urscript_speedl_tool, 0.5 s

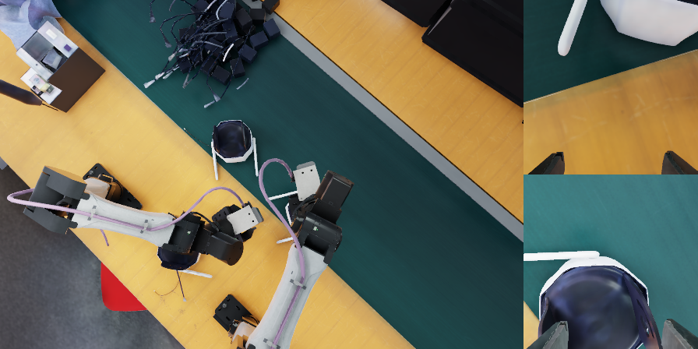R 105 795 42, 5 94 33, 95 -15 26, 45. L -57 887 -23, 56 80 20, 47 -11 -88, 46. Camera 983, -2 99 12, 100 2 0

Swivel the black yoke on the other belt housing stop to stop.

speedl(in_tool([-0.031, 0.054, 0.009, 0.10, -0.24, -0.25]), a=5) # right
rq_move(125) # right
speedl(in_tool([-0.057, 0.107, 0.099, -0.07, 0.04, 0.32]), a=5) # left
rq_move(125) # left
